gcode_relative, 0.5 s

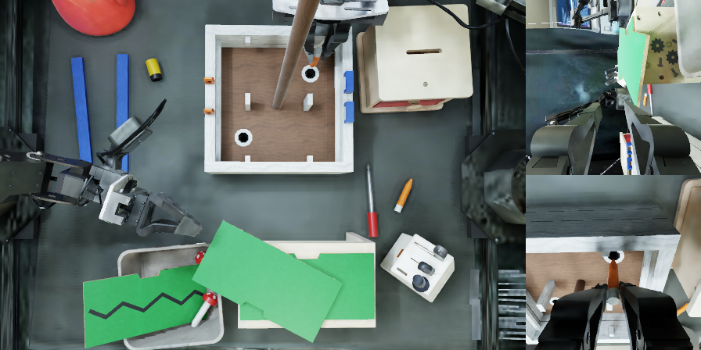R 203 -96 118, -34 0 -94, -2 -100 0, 11. L -58 82 172, -30 -95 -9, 3 8 -100, 25. Camera -2 3 701, 3 -3 -100, 0 -100 3

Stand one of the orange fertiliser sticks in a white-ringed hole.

T1 G91 G1 X0.3 Y0.1 Z-7.8 A0.0 B0.0 C0.0 S0.0
T2 G91 G1 X0.0 Y0.0 Z0.0 A0.0 B0.0 C0.0 S24.1
